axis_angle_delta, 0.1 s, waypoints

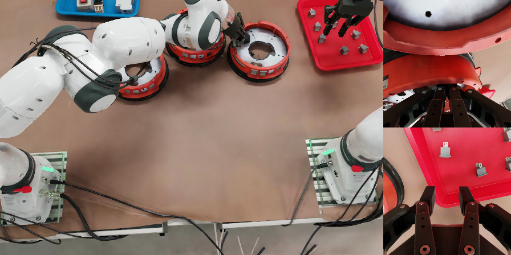R 428 -539 120, -13 3 -99, -18 -98 0, 38. L 470 -240 50, 13 -55 -83, 96 -13 24, 0. Camera -249 8 1085, 34 -2 -94, -7 -100 0

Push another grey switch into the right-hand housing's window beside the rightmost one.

right position: 1.8 -0.1 -2.7; rotation: 0.79 -0.43 -0.43 0.2; gripper: 3.8
left position: -0.9 1.4 -2.5; rotation: 0.82 0.53 -0.22 2.8; gripper: 0.0
